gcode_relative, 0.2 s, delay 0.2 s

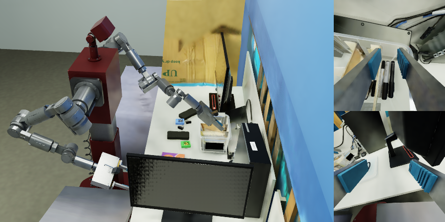R 227 -385 163, 93 0 -36, -12 -94 -32, 74. L 636 70 153, 74 -2 -67, 11 -98 16, 29. Camera 503 -1498 1314, -9 82 -56, 99 10 0

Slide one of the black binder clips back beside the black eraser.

T2 G91 G1 X-31.3 Y25.0 Z0.1 A-3.2 B5.8 C7.7 S29.2
